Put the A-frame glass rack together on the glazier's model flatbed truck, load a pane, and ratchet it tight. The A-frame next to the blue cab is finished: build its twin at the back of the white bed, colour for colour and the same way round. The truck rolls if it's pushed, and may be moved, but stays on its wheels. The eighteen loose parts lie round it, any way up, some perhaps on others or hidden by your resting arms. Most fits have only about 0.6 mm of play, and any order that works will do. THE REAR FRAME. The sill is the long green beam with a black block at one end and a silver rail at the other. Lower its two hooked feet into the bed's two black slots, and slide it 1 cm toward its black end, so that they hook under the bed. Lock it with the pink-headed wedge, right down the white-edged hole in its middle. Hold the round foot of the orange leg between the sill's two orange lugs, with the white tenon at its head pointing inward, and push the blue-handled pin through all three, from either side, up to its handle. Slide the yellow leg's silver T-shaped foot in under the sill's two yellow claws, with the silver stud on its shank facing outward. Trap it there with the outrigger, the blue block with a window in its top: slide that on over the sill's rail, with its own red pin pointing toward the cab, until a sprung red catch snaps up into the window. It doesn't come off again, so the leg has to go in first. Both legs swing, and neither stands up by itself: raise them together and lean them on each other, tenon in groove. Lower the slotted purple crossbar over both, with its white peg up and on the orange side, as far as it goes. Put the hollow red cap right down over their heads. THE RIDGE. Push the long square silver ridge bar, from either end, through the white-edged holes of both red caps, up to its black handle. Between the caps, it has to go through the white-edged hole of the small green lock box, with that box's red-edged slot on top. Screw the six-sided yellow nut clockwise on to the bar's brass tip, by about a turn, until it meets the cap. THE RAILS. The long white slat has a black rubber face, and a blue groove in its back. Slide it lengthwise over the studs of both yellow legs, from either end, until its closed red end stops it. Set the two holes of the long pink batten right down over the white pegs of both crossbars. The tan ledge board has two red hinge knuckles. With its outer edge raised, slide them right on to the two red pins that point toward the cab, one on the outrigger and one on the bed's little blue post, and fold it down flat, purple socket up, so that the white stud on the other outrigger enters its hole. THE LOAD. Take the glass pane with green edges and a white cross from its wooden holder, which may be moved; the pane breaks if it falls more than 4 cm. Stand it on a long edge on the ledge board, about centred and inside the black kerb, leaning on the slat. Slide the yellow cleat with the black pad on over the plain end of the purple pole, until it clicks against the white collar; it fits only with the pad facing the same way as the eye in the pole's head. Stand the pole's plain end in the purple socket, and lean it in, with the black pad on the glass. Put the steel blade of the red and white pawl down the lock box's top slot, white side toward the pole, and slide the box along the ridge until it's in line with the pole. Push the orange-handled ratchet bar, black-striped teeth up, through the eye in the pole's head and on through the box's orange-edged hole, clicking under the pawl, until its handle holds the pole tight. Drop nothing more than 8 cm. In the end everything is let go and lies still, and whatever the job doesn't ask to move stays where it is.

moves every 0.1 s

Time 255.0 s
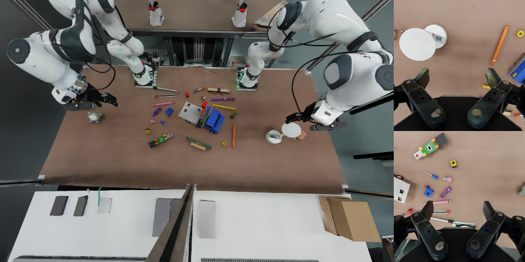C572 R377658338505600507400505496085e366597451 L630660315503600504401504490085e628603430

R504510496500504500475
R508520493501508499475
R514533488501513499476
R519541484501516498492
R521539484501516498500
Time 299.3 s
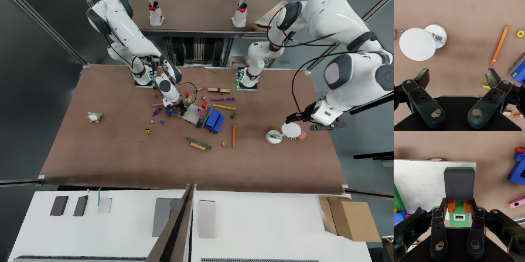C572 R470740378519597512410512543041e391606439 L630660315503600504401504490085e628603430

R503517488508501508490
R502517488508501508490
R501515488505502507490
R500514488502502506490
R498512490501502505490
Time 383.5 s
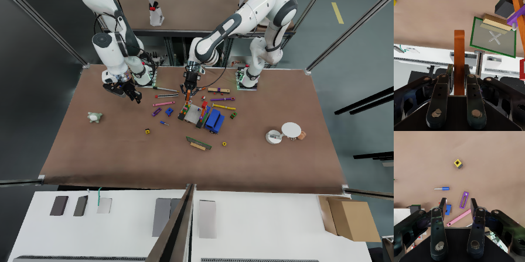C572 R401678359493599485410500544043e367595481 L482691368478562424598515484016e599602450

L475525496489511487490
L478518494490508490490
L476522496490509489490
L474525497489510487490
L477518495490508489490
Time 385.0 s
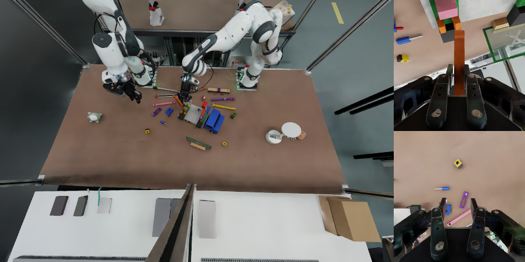C572 R401678359493599485410500544043e367595481 L470721374477557421587475457016e580615441

L487501490495500502490
L488501490495500502490
L489501490495500503490
L490502490495500503490
L490503490495499503490
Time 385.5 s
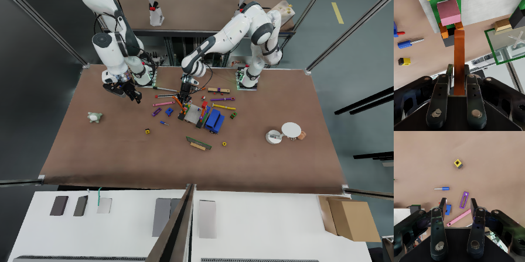C572 R401678359493599485410500544043e367595481 L469724375477557421586473456016e579617440

L490500489495499504490
L490498489495499504490
L490495489495499504490
L490494490495499504490
L490494490495499504490
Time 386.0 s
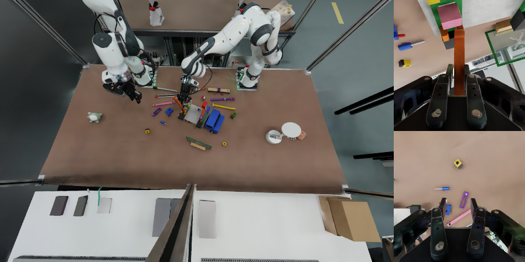C572 R401678359493599485410500544043e367595481 L469725374477556421586473456016e578617440

L491494490495499504490
L492496492496498504490
L494499495498499503490
L496500497
hold
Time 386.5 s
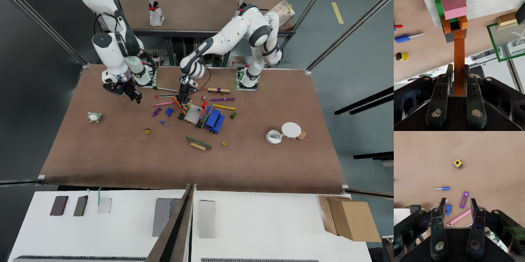C572 R401678359493599485410500544043e367595481 L466724372476553418587475458016e576619440

hold
L502499500
L502499501
L502499501
L502499501
L502499501
L502499501
L502499501
L502499501
L502499501
L502499501
L502499501
L502499501
L502499501
L502499501
L501501501
L501503501
L500505500499500499490
L499506500
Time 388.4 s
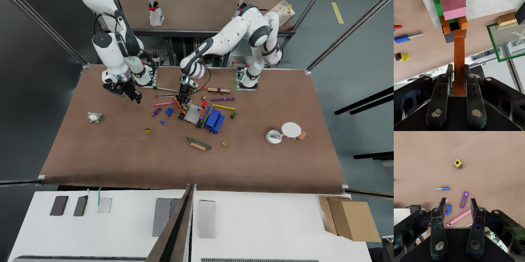C572 R401678359493599485410500544043e367595481 L467725372476552418587474458016e576619439

L498506500
L496506501
L494507501
L493507502
L492508502
L491509502
L493509500501499503490
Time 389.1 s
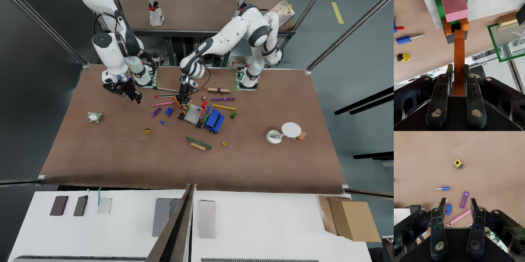C572 R401678359493599485410500544043e367595481 L466725373475552419587474457016e576619440

L496508498503499506490
L498508497504500509490
L501509496506500510490
L505509495506500510490
L506509497507500509490
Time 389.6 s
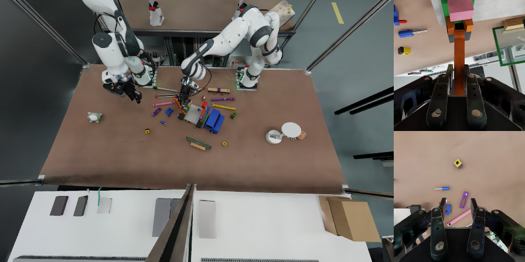C572 R401678359493599485410500544043e367595481 L466726371470552420589486457016e577619438

L505507499506500508490
L505504500505500508490
L504502500504501508490
L505502500505501508490
L505502500504500505490
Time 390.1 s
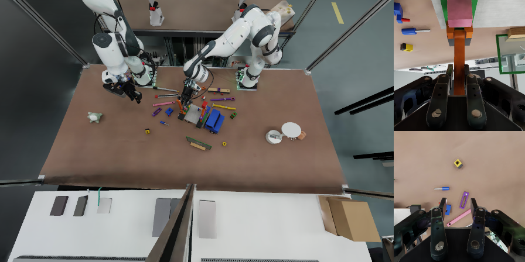C572 R401678359493599485410500544043e367595481 L468728370465553423590496456016e579618437

L504502500503500503490
L502500500
hold
hold
hold
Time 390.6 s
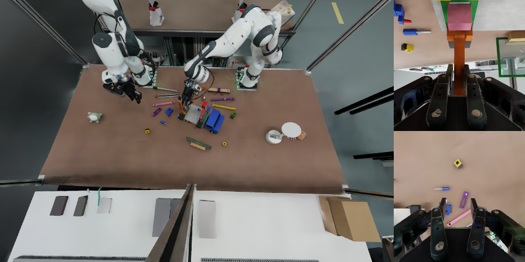C572 R401678359493599485410500544043e367595481 L469729371464554424590499456016e580617437

L501499498
hold
hold
hold
hold
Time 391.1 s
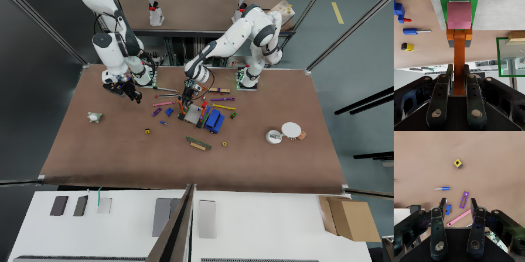C572 R401678359493599485410500544043e367595481 L469728370463554425590500456016e580617437

hold
L500502500
L500504500
L500505500
L500507500
L500508500
L500510499
L499511499
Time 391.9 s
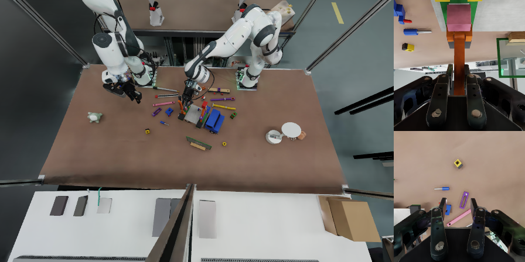C572 R401678359493599485410500544043e367595481 L469729371463554425590500456016e580617437

L499512499
L499512499
L499511499
L499511498
L498511498
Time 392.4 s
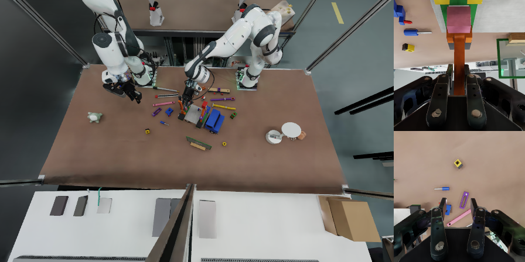C572 R401678359493599485410500544043e367595481 L470729371463554425590500456016e580617437

L498510498
L498508498
L500500500500500500490
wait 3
L499498498
L498496497499499500490
L497496495504499498490
L496497493508499496490
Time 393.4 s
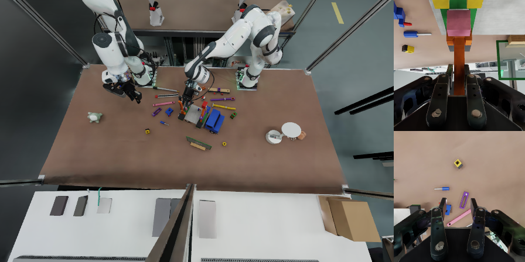C572 R401678359493599485410500544043e367595481 L470730371463555425590500456016e580618436

L495497491511500494490
L495497490514501493490
L495499488516501492490
L494500488518501491490
L494500488519501490490
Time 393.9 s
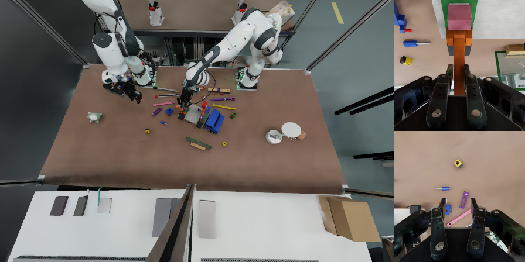C572 R401678359493599485410500544043e367595481 L468730368470571436591500458016e581619432

L494501488520502490490
L495502489520502491490
L495503489519502492490
L496502492513502494490
L496501493512501493490
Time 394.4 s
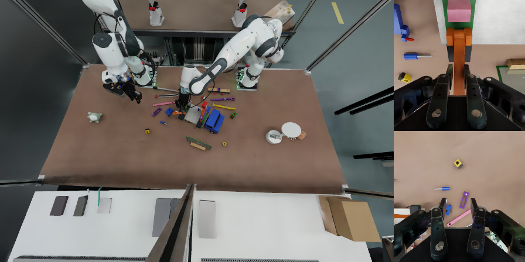C572 R401678359493599485410500544043e367595481 L467732365478586454590501457016e582623425

L496501493513501492490
L497500494512501493490
L497501495508502496490
L498502497505502498490
L499501498503502499490
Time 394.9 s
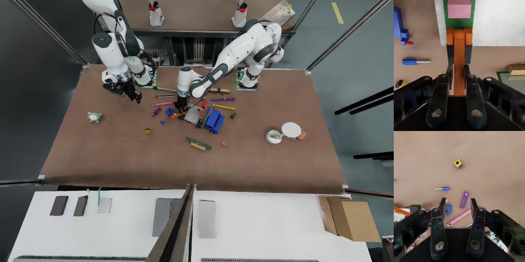C572 R401678359493599485410500544043e367595481 L466733364482591462590500457016e582626421

L499501499503502498490
L499501499503502498490
L499501499503501499490
L500501499503501499490
L500501499503501499490
R503509501499506496500 L500501499503501499490
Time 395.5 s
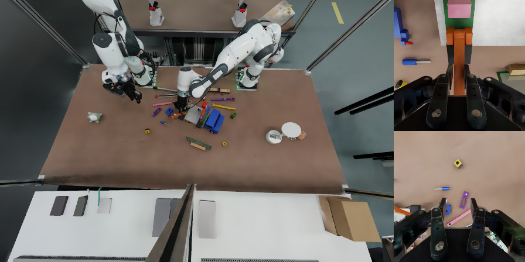C572 R401678359493599485410500544043e367595481 L466733363482591462590500457016e581627421

R506519502499512493500 L500501499503501499490
R508530503499518490500 L500501499503501499490
R510539506499521488500 L500501499503501499490
R509543507499522487500 L500501499503501499490
R508543508499523486500 L500501499503501499490
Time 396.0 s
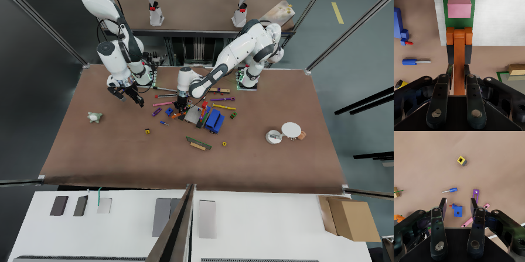C572 R404689358500599484423510563043e367595479 L466733363483591462590500457016e581627421

R507541508500524486500 L500501499503501499490
R505540508500524486500 L500501499503501499490
R504539507500524486500 L500501499503501499490
R503539506501524486500 L500501500503502499490
R503540506501524486500 L500501500503502499490
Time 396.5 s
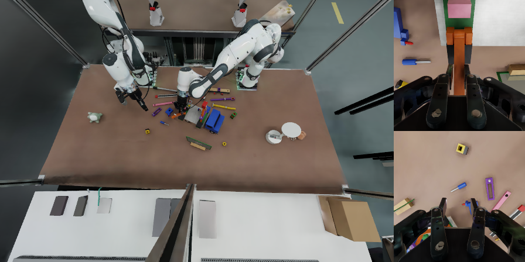C572 R408703359512598483446521582043e368595476 L466733363483591462590500457016e581627421

R502540506502524486500 L500501500503502499490
R502540505503524486500 L500501500503502499490
R502540505503524486500 L500501500503502499490
R502539505504524487500 L500501500503502499490
R502539505504524487500 L500501500503502499490
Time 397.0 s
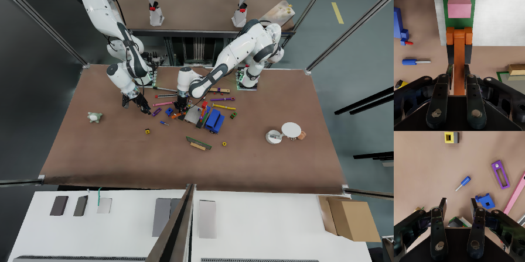C572 R410716359522596482473524593043e369595470 L466733363483591462590500457016e581627421

R503539506505524487500 L500501500503502499490
R503540505505524487500 L500501500503502499490
R501540505505524487500 L500501500503502499490
R499540505505523488500 L500501500503502499490
R497540504506521488500 L500501500503502499490
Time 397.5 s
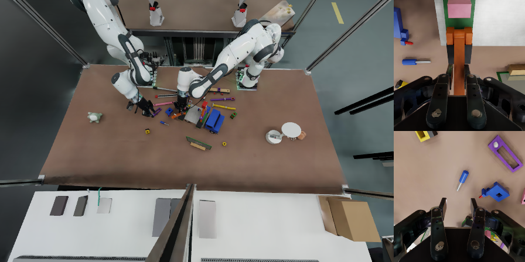C572 R414731360535592481510516598043e371596458 L466733363483591462590500457016e581627421

R495540503506520489500 L500501500503502499490
R495539501506520489500 L500501500503502499490
R496538497506520489500 L500501500503502499490
R499537495506517491500 L500501500503502499490
R500534493504513493500 L500501500503502499490
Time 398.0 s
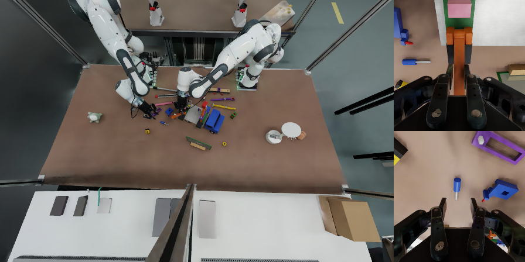C572 R415745362543588481536503593043e375600445 L466733363483591462590500457016e581627421

R501528493503510495500 L500501500503502499490
R502522493501506497500 L500501500503502499490
R502517494500503498500 L500501500503502499490
R502512495 L500501500503501499490
R502509496 L500501500503502499490
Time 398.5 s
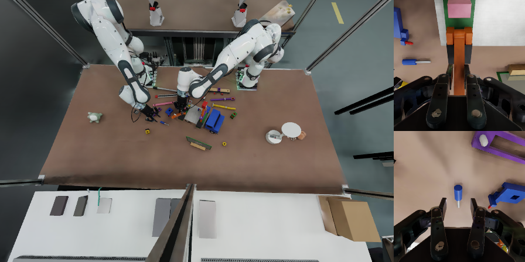C572 R416754360545587481541499591043e378604436 L466733363483591462590500457016e581627421

R501506498 L500501500503502499490
R501505499 L500501500503502499490
R502506500 L500501500503502499490
R503507500 L500501500503502499490
R503507500 L500501500503502499490
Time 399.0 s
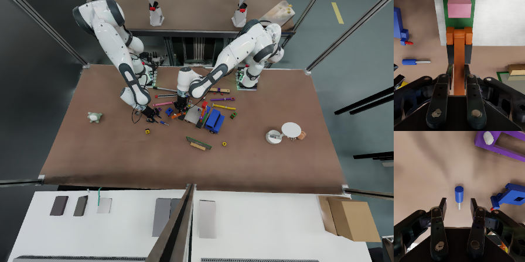C572 R418756359546587481541498591043e379606433 L466733363483591462590500457016e581627421

R501505500 L500501500503501499490
R500503501 L500501500503502499490
R498501501 L500501500503502499490
R498499502 L500501500503502499490
R498499502 L500501500503502499490
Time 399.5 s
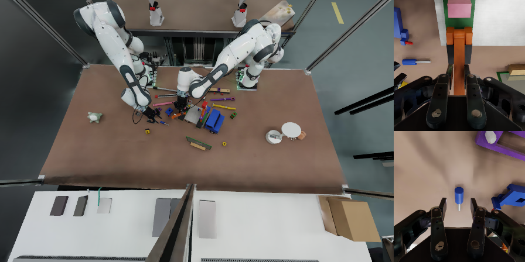C572 R418757358546587481541498591043e379607432 L466733363483591462590500457016e581627421

R498499502 L500501500503502499490
R497499502 L500500500503502499490
R497499502 L500500500503501499490
R497499502 L500500500503502499490
R497499502 L500500500503502499490
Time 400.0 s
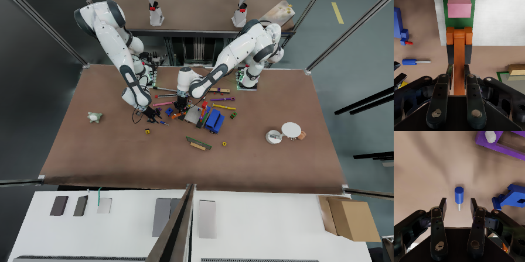C572 R418757358545587479542500591043e379607432 L466733363483591462590500457016e581627421

R497499502 L500500500503502499490
R497499502 L500500500503502499490
R498499502
R499499503
R501498503
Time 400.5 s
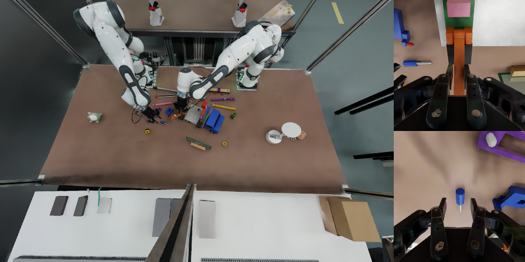C572 R417758359545587479542500591043e379607432 L466733363482592465590500456016e582627420

R501498502
R501498501
R500497500
R500497500
R500497500
R500497500
R500497500
R500497500
R500498501
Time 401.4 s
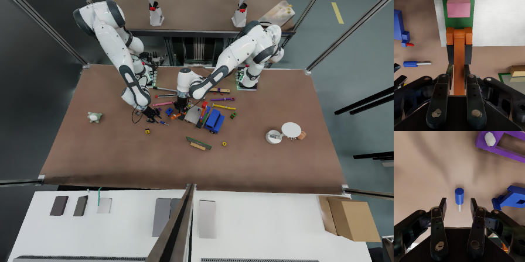C572 R418757359545587479542500591043e379606432 L466733363483592465590500456016e582628419

hold
hold
hold
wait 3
R504505498
R506509497
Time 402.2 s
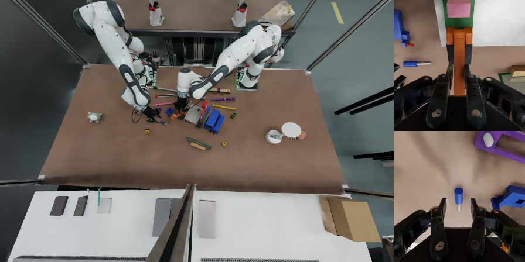C572 R418757359545587479542500591043e379606433 L466733363483592465590500456016e582628419

R507512496
R508515495
R508518494
R508519494
R509520492
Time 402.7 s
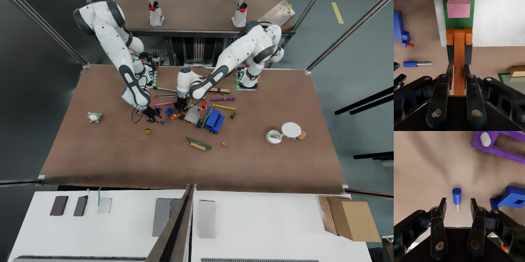C572 R418758360546586479542500591043e379607432 L466733363483592465590500456016e582628420

R509520491
R510520490
R510520489
R508519490
R507517490
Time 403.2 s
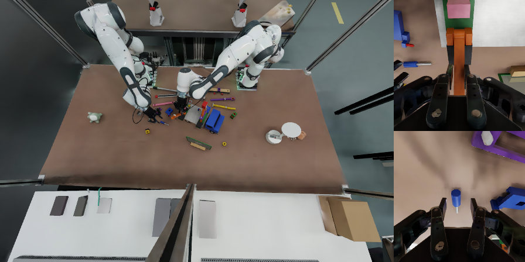C572 R419760360546586480542499591043e380608430 L466733363483592465590500456016e582628420

R506516491
R506514491
R506514491
R506514491
R504514493
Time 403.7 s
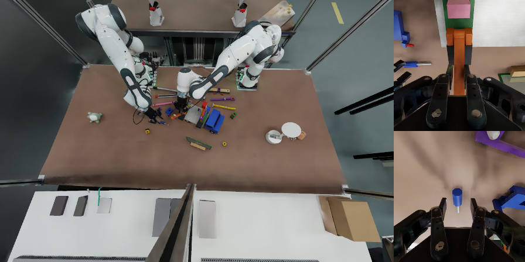C572 R421760358547586479542500591043e380608429 L466733363483592465590500456016e582628420

R502513495
R499510498
R498504499
R498499500
R499496500
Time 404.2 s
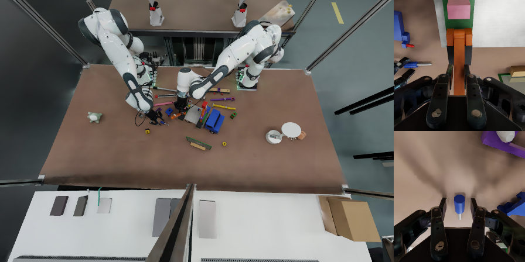C572 R421765357545587480542499591043e382612425 L466733364483592465590500456016e582627420

R499495501
R499495501
R500495502
R500495502
R500495502
R500495502
R500495502
R499496503
R499498504
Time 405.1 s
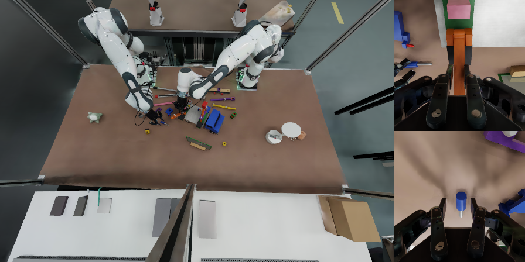C572 R421764356545587479542500591043e382611426 L466733364483592465590500456016e582627420

R499499505
R499500504
R499500503
hold
hold
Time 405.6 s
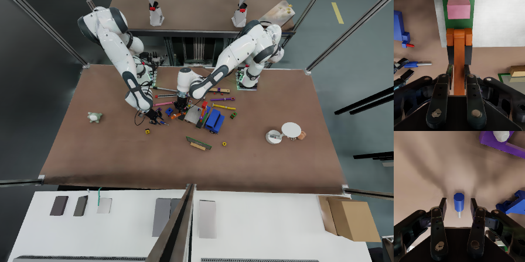C572 R421764357545587479542500591043e382611426 L466733364483592465590500456016e582627420

hold
hold
R501500499500500500460
R501500499500500500460
R501500499500500500460
R501500499500500500474
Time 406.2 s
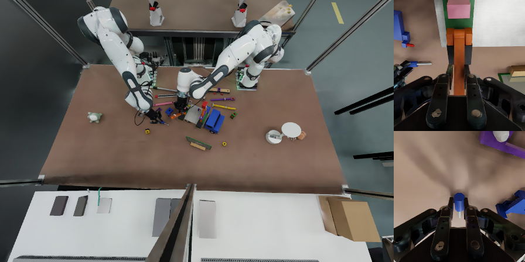C572 R421763357545587479542500591017e381610427 L466733364483592465590500456016e582627420

R501500499500500500483
R501500499500500500483
R500500499500500500483
R500500499
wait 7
R500490499
R500480499
R504465505503501498490
R506453512506501497490
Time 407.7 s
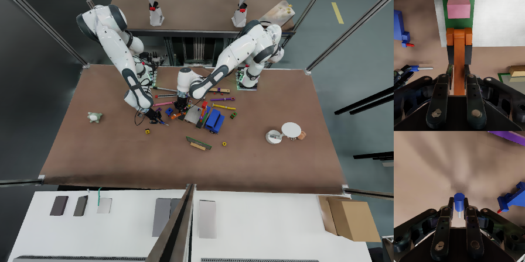C572 R422758356546587480542499591017e381608430 L466733364483592465590500456016e582627420

R510454522508501495490
R511459528510500495490
R510467531511500495490
R509473531511500495490
R513478534513500495490
